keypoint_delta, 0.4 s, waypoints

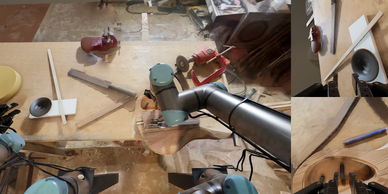R 72 677 318, 6 98 16, 95 0 -30, 24. L -555 591 235, 17 57 80, -12 82 -56, 30. Camera 757, 1 90 45, 100 -1 0

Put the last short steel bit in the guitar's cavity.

R502480504503500499495500502 L500500500501496502500504497
